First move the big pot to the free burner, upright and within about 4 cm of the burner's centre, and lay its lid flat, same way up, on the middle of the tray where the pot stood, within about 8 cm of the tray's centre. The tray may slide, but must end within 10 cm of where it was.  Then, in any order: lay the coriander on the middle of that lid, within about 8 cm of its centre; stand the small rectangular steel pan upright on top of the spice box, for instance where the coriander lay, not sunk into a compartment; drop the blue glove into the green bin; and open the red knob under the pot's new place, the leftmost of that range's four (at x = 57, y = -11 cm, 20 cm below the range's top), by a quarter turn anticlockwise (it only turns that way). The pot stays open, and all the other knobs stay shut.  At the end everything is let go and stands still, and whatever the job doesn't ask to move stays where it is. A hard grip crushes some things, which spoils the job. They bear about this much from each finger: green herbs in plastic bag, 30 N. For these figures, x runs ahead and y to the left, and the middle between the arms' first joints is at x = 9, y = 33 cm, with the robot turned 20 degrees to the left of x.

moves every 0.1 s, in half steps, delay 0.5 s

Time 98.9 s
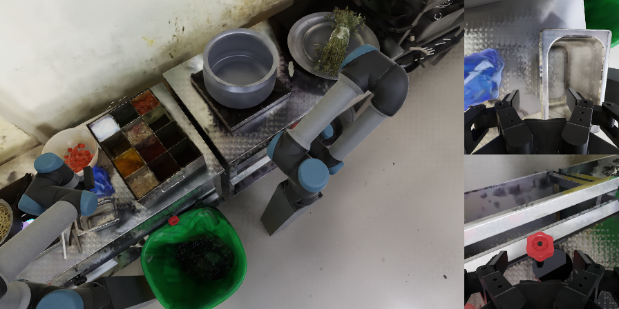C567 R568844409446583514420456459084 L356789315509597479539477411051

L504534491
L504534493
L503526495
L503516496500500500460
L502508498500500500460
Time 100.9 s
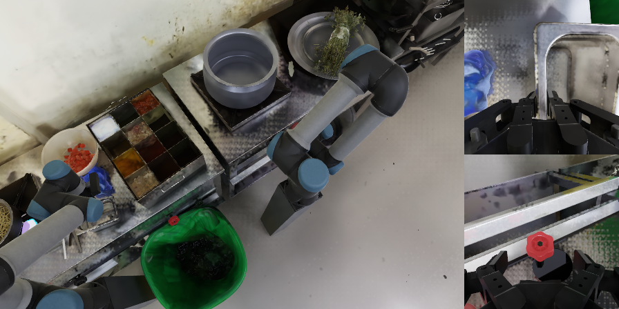C567 R568844409446583514420456459084 L358796313509597478539476411008

L499476504
L499484504
L499490504
L499492504
L500492502
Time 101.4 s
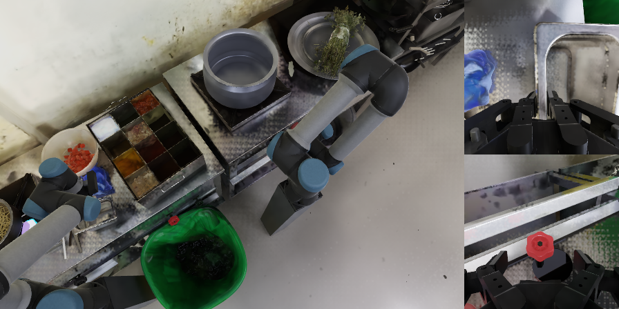C567 R568844409446583514420456459084 L358791313509597478539476411008

L500494502
L500496502
hold
hold
hold
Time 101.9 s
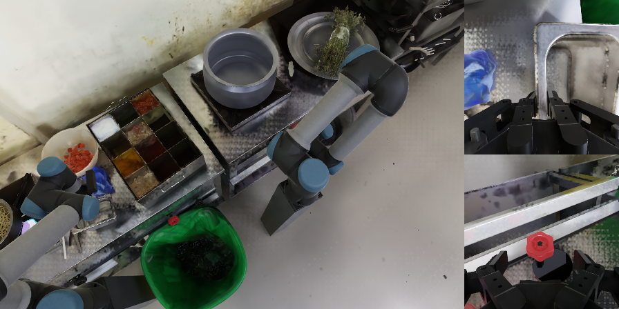C567 R568844409446583514420456459084 L358790313509597478539476411008

hold
L501486513
L507448546
L510392588500504500492
L514334621500508500492
L513288633500510500492
L511324604500508500492
L506324587500508500492
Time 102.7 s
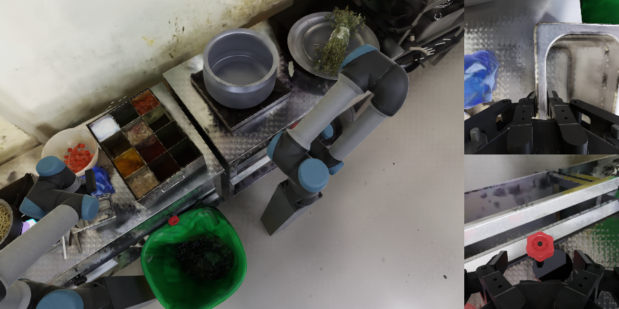C567 R568844409446583514420456459084 L358788314509597479539477411008

L503358562
L502400541
L501436525
L500466512
L501484506
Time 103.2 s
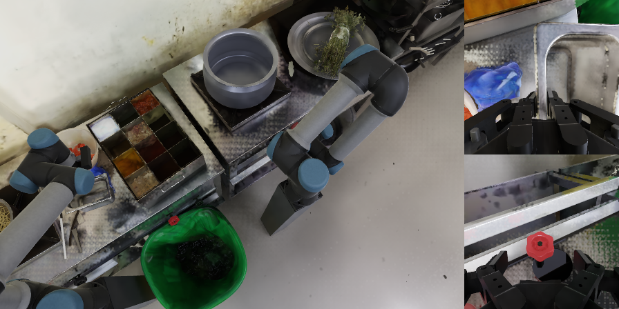C567 R568844409446583514420456459084 L360764331509597478535477409008

L500494502
hold
hold
hold
hold
